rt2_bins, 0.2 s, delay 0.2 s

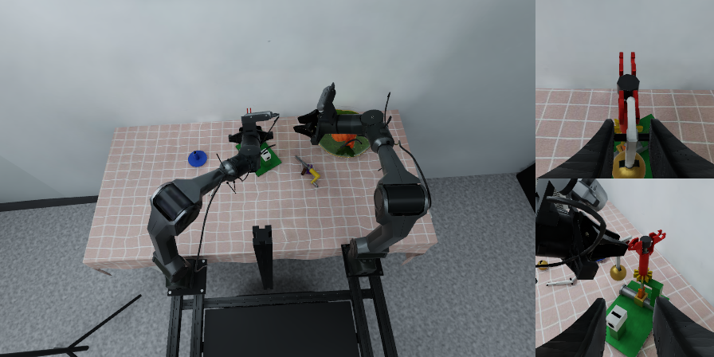R 372 -127 287, 39 82 -42, 90 -44 -1, 32. L 428 32 216, 87 0 -50, 0 -100 0, 21. Camera -187 8 1011, 46 -2 -89, -8 -100 -2

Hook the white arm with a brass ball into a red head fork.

0 128 128 128 128 128 128 173 129 127 128 128 128 128 255
